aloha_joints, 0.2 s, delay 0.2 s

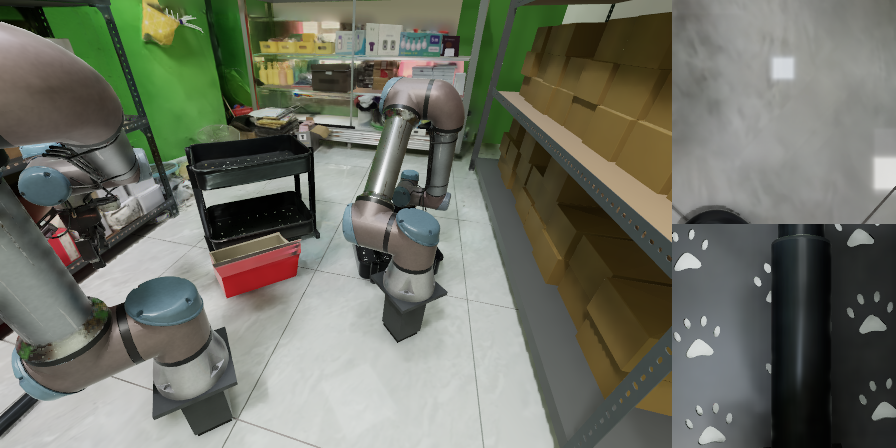R joints 38 -46 119 -164 -90 159, 420 -617 36, 0 0 -100, -50 -87 0, 28. L joints 97 -97 129 -121 -91 -82, 360 476 321, 0 -1 -100, -100 0 0, 87. Camera -499 191 835, 76 -38 -53, -44 -90 0
[1.694, -1.698, 2.251, -2.118, -1.583, -1.437, 0.99, 0.666, -0.798, 2.081, -2.862, -1.568, 2.769, 0.32]

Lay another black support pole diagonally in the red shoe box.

[1.694, -1.698, 2.251, -2.118, -1.583, -1.437, 1.00, 0.665, -0.855, 2.092, -2.816, -1.568, 2.768, 0.00]
